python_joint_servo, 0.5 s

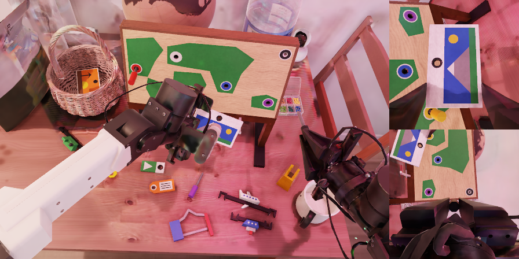R joints 11 45 52 -19 -10 98, 295 -214 344, 91 36 -22, 27 -9 96, 14. L joints -41 105 99 -37 0 83, 391 -31 236, 53 -47 -70, -61 36 -70, 67. Camera 0 4 849, 52 -3 -85, -1 -100 3
right.servo_j([0.188, 0.793, 0.911, -0.331, -0.176, 1.707])
right.gripper.move(0.014)
left.servo_j([-0.713, 1.831, 1.721, -0.651, 0.001, 1.453])
left.gripper.move(0.067)

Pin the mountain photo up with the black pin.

right.gripper.move(0.000)
left.servo_j([-0.781, 1.969, 1.874, -0.505, -0.101, 1.442])
left.gripper.move(0.027)
